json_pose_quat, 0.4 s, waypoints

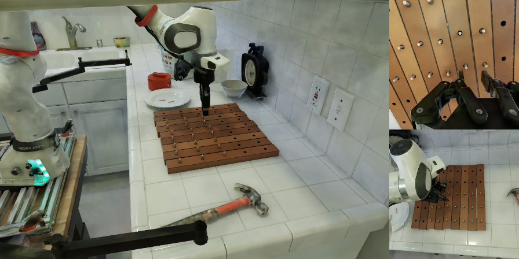R 571 13 74, 3 -4 -100, 18 98 -3, 37. Camera 344 -796 500, 19 83 -52, 97 -23 0
{"arm": {"position": [0.571, 0.013, 0.074], "rotation": [0.017, 0.088, 0.996, -0.016], "gripper": 0.037}}

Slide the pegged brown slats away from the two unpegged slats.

{"arm": {"position": [0.571, 0.050, 0.063], "rotation": [0.002, -0.003, 1.000, 0.000], "gripper": 0.036}}
